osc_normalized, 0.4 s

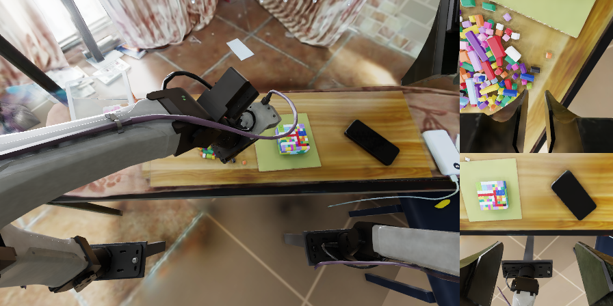R 273 -359 317, 49 -1 -87, -2 -100 0, 87. L 248 -29 93, 20 -46 -86, -92 -40 0, 20. Camera 55 2 557, 37 -4 -93, -6 -100 3

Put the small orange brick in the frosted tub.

[0.000, 0.000, 0.000, 0.000, 0.000, 0.000, -1.00, 0.017, -0.078, -0.118, 0.017, -0.003, -0.015, 0.54]
